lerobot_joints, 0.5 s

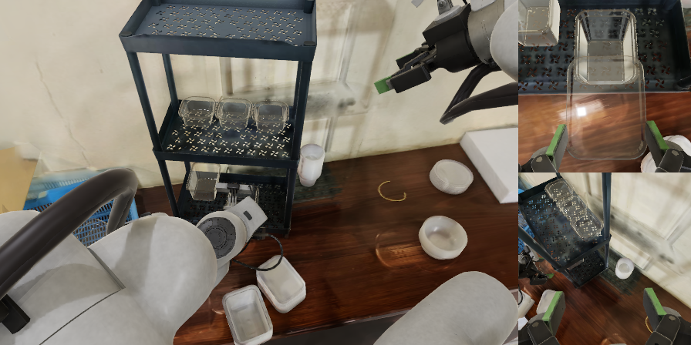R joints 23 -54 -33 -139 6 122 -48, 421 -348 521, 52 48 -71, 67 -74 0, 90. L joints 61 -24 -113 -156 -5 191 -38, 383 -35 115, 53 -14 -83, -24 -97 1, 89. Camera -117 -2 925, 64 -12 -76, -18 -98 0
{"right_j1.pos": 23.2, "right_j2.pos": -53.9, "right_j3.pos": -33.0, "right_j4.pos": -138.8, "right_j5.pos": 6.4, "right_j6.pos": 122.5, "right_j7.pos": -47.6, "right_grip.pos": 99, "left_j1.pos": 61.4, "left_j2.pos": -24.0, "left_j3.pos": -113.2, "left_j4.pos": -156.2, "left_j5.pos": -4.8, "left_j6.pos": 191.4, "left_j7.pos": -38.2, "left_grip.pos": 98}

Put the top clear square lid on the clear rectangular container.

{"right_j1.pos": 23.2, "right_j2.pos": -53.9, "right_j3.pos": -33.0, "right_j4.pos": -138.8, "right_j5.pos": 6.4, "right_j6.pos": 122.5, "right_j7.pos": -47.6, "right_grip.pos": 100, "left_j1.pos": 72.1, "left_j2.pos": -24.4, "left_j3.pos": -120.1, "left_j4.pos": -151.2, "left_j5.pos": -1.8, "left_j6.pos": 190.4, "left_j7.pos": -38.3, "left_grip.pos": 86}
